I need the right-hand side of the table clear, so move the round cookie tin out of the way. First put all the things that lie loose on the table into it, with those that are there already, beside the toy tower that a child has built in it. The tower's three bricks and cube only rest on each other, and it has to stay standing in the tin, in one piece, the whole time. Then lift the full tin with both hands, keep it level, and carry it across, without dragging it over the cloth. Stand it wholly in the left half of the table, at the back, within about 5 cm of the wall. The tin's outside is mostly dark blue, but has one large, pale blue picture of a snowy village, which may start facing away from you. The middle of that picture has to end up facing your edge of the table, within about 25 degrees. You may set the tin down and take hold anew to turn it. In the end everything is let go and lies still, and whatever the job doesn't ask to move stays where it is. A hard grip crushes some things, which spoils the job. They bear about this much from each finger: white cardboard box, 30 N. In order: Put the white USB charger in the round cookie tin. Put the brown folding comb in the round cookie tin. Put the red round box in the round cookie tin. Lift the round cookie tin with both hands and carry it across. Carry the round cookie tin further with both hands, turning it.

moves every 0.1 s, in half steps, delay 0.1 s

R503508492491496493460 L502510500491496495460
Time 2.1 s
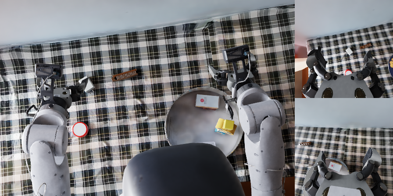C579 R560772334481560578597500524121e585766215 L438766321502559581600503496121e441762200

R504518482484492486460 L506520503481494490460
R508528471473484477460 L513534510468488484460
R513540459459478469460 L515548510456482479473
R515538463459476469460 L516542514458482479485
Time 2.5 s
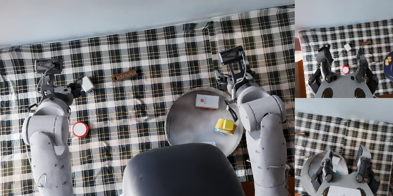C579 R562780327484578561593491535063e593763222 L439775320503577564599492506068e438761209

R514532467461476473468e685404599 L512536514462484483495e369460571
R520534468463476473483e704366609 L513534512463484487500e287422565
R547540465462474465494e660354606 L492544501460486497500e316406570
R550536472464476467500 L491548505458484499500
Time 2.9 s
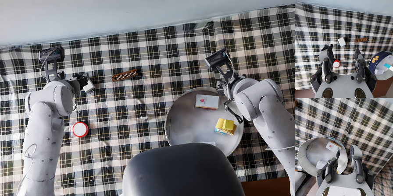C579 R562787318488594533583491554031e615748238 L443783322507591541596483522064e419751225

R533530474465476476500 L503548508454480494500
R523528475468478482500 L503548510450476496500e467410607
R523524479470480484500 L501548512450474496500
R516518486477484489500e504446549 L500542514456476501500
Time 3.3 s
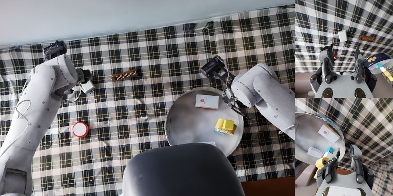C579 R565794311497600507572498569031e624731252 L445794323509599508589489544064e410735243

R515510494485490492500 L505538511460478501500
R508504499493496495500 L503526508474486501500
R504500502 L499516508484490502500
Re505480509 L502508502492496501500
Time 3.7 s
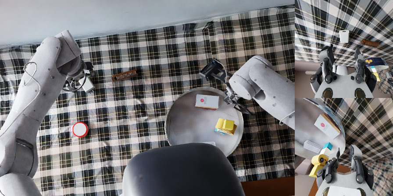C579 R567795310500600500569500573031e624725257 L445801324509599488583499555064e415727256

Re505482507
R504500502
hold
hold
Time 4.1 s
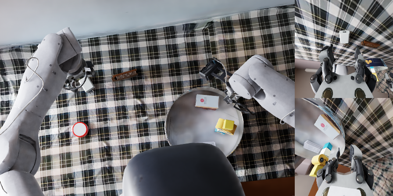C579 R567796310500600500569500573031e625724258 L446801324509599487583500555064e416725258

hold
Le491472511
Le481444520
L486498502e483432524
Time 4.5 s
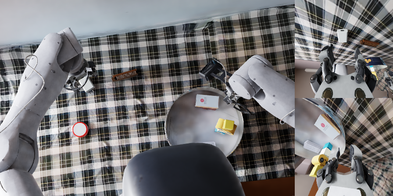C579 R567796310500600500569500573031e625723258 L448801324511598486583498555064e415721259

L481500504501500506500e489428525
L473498511503498508500e495420528
L459492521506496513500e500412530
L454492527508496513500e510404531
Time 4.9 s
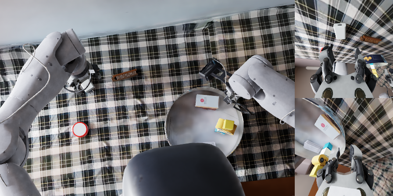C579 R567796310500600500569500573031e625723258 L451801322514598483584498554064e414713263

L461496519509498511500
L474498513505496507500
L476500511503496506500e511436522
L476500511503496506500e511436524
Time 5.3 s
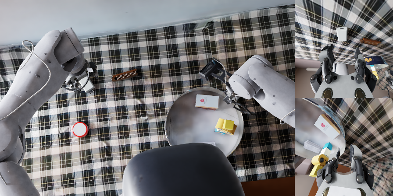C579 R567796310500600500569500573031e625723258 L449801323511598484584499554064e413709264

L476498511503496506500
L472498513505496507500
L481502504502496504500e506454515
L493506495e508462513
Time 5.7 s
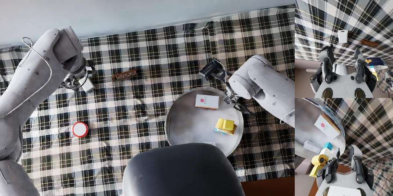C579 R567796310500600500569500573031e625723258 L447800324510599486584499555064e414706265

L488502499
L496502500
hold
hold
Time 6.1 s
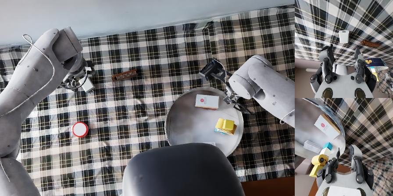C579 R567796310500600500569500573031e625723258 L445801324508599486583501555064e415703266

hold
hold
hold
hold
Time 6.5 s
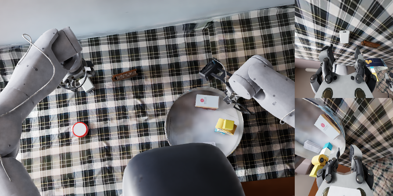C579 R567796310500600500569500573031e625723258 L446801324508599486583501555064e415702267

hold
L500518500
L500536500
L501554494
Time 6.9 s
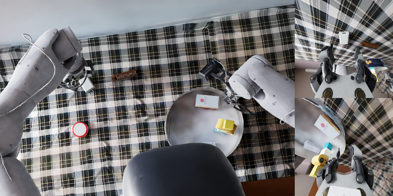C579 R567796310500600500569500573031e625723258 L446803325508599487583500555064e417704267

L501560494498502500500
L501552494
L498542496
L498530498
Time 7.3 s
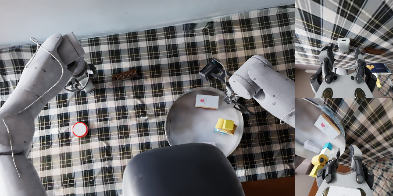C579 R567796310500600500569500573031e625723258 L446813325509599486584500554064e420709268

L498524496
L498516496
L498508496
L498504496
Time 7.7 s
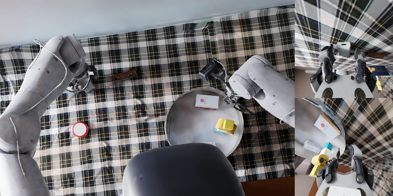C579 R567796310500600500569500573031e625723258 L446816325509599486584500555064e422712268

L498502496
L498502496
L498502498
L496502498
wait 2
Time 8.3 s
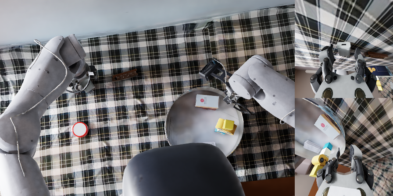C579 R567796310500600500569500573031e625723258 L446816325509599486584500554064e422712268

L500502500500502500460
L500500500500502500460
L502500500500500500460
L504500500500500500463
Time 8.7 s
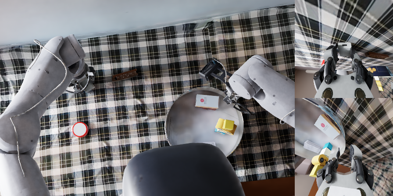C579 R567796310500600500569500573031e625723258 L445816325508599486584501554037e422712268

L502500500500500500463
L502500500500500500463
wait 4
L502480500
L504462500
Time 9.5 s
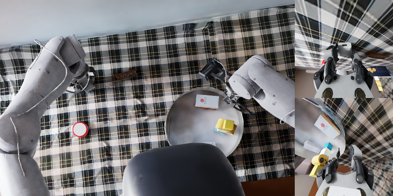C579 R567796310500600500569500573031e625723258 L446816324508599485584501554037e421710268

L535438496504494498490
L568426486504488497490
L593440481505488495490
L591460483507488495490
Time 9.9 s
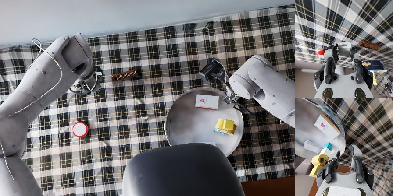C579 R567796310500600500569500573031e625723258 L457804322509599489580499560037e417704267

L579478481504490497490e518448520
L560482485502490500490e526450521
L558484487502492500490
L560486487504492500490
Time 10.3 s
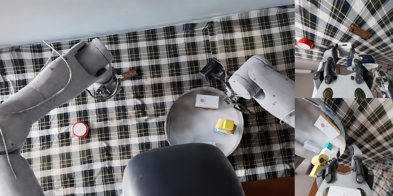C579 R567796310500600500569500573031e625723258 L472800318513599492574496567037e420699270

L573484481504490498490
L581480480502488496490
L600476476502486496490e538482517
L614476474504484497490e554474523
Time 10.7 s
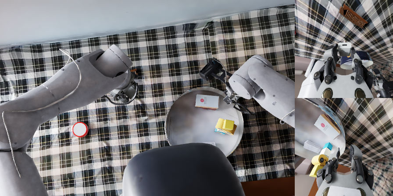C579 R567796310500600500569500573031e625723258 L489797314515599495566493575037e426697272

L620474470504484497490
L620476470504482497490
L627484467505482495490
L631490464503484494490e589492513
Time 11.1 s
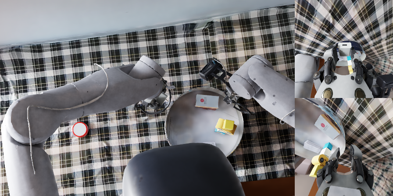C579 R567796310500600500569500573031e625723258 L514793308518598501555489583037e439695276

L607530463500490496490e588516507
L580564469
L537580478
L513574490
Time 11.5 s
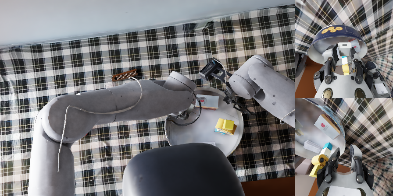C579 R567796310500600500569500573031e625723258 L533802301520598502552488585037e453700277

L498558504
L498546500
L498532502
L498524504
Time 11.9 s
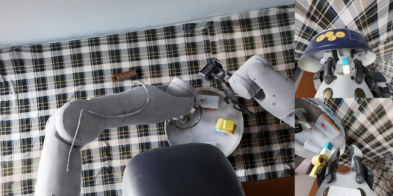C579 R567796310500600500569500573031e625723258 L532812301520598502551488585037e457707275

L500512504
L498506502
hold
hold
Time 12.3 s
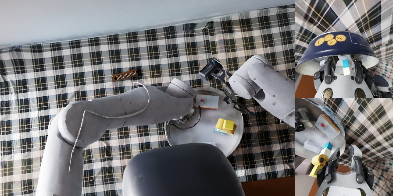C579 R567796310500600500569500573031e625723258 L532814301520598502551488585037e457708275

hold
hold
L500500502500498500514
L500500502500498500508
L498500502500500500507
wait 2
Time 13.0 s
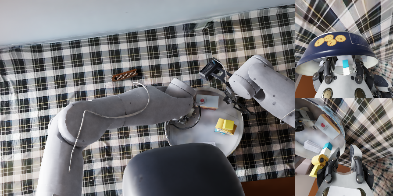C579 R567796310500600500569500573031e625723258 L532814301520598502551488585045e457708275

hold
L500480500
L500460500
L482428514500492500500
L463408526498484502500
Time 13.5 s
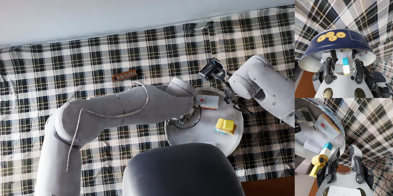C579 R567796310500600500569500573031e625723258 L531807301519598501549489586045e453704276

L427430550496468503500
L404462563494458503500
L387492569493452505500
L389504569495452505500
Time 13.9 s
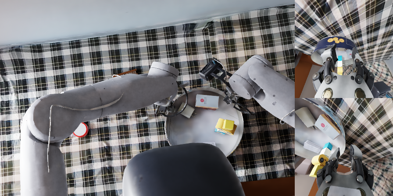C579 R567796310500600500569500573031e625723258 L510798314516599502520495598045e440699276

L387512567495452507500e445524487
L383516564493452507500e449534486
L394516558494454503500
L400514558496456503500
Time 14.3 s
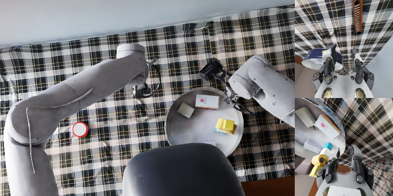C579 R567796310500600500569500573031e625723258 L489800325511599502491499600045e433701274

L426510545498466504500
L446508532498476502500e483536488
L478504513498488500500e489534491
L496504502
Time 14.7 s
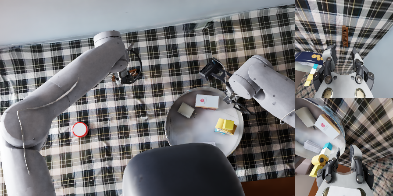C579 R567796310500600500569500573031e625723258 L477802332508600502473500596045e429705273

L504500498
hold
hold
L502518500
L502536500
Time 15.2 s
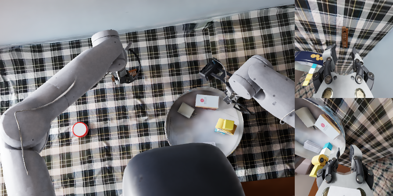C579 R567796310500600500569500573031e625723258 L477803332509600502472500596045e430708272

L502550498
L500556498e521548492
L498548498e517546490
L505540495
